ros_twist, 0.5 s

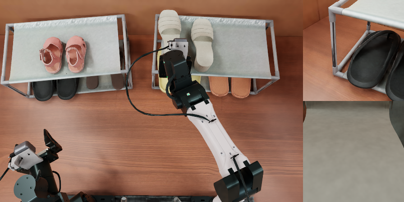R 522 -65 259, 83 4 -56, 1 -100 -5, 56. L 225 391 254, 85 49 -21, 50 -86 1, 93. Camera 152 6 969, 28 0 -96, 1 -100 0

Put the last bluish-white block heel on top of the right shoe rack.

right_twist: {linear: {x: 0.001, y: 0.000, z: -0.012}, angular: {x: 0.00, y: 0.00, z: 0.00}}
right_gripper: {position: 0.040}
left_twist: {linear: {x: 0.000, y: 0.000, z: 0.000}, angular: {x: 0.00, y: 0.00, z: 0.00}}
left_gripper: {position: 0.093}
